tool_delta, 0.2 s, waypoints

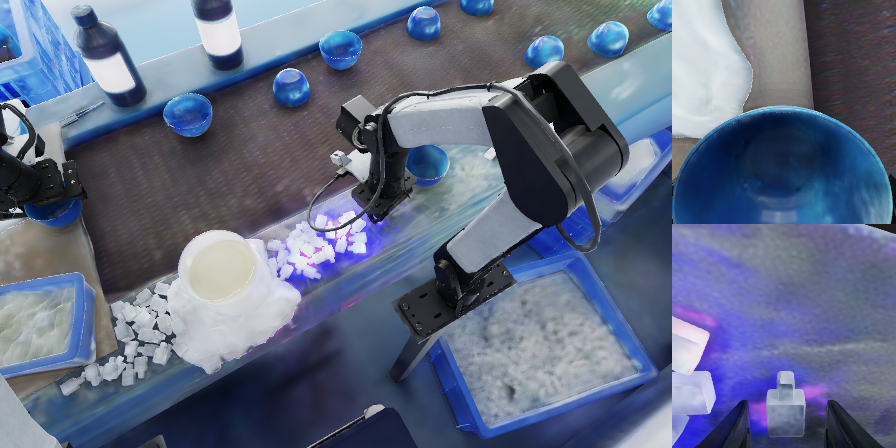R 82 697 413, 1 100 0, 71 0 71, 38. L -512 659 412, -9 97 23, 93 0 36, 98. Camera 712, 0 87 49, 100 0 0

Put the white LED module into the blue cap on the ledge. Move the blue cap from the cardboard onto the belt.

R500500501500499499471 L500500500500500500482
